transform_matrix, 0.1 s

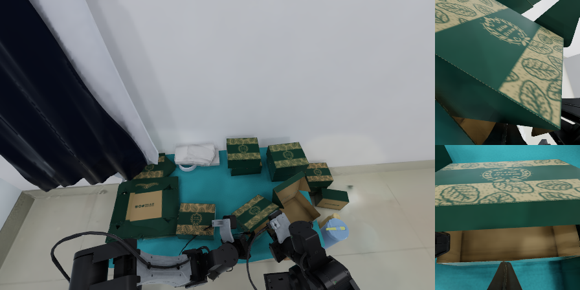R 149 -235 93, 64 35 -69, 48 -88 -1, 0. L 148 -172 90, 54 -76 -37, -22 -55 80, 0. Camera -46 -63 833, 62 -2 -78, -7 -100 -3
right matrix: 0.605 0.476 0.638 0.149 0.323 -0.880 0.349 -0.235 0.728 -0.005 -0.686 0.093; gripper: 0.000
left matrix: 0.811 -0.224 0.541 0.148 0.351 -0.553 -0.756 -0.172 0.468 0.803 -0.370 0.090; gripper: 0.000

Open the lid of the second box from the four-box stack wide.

right matrix: 0.605 0.474 0.640 0.149 0.322 -0.881 0.348 -0.235 0.729 -0.004 -0.685 0.093
left matrix: 0.816 -0.216 0.537 0.147 0.326 -0.595 -0.735 -0.167 0.478 0.774 -0.415 0.062
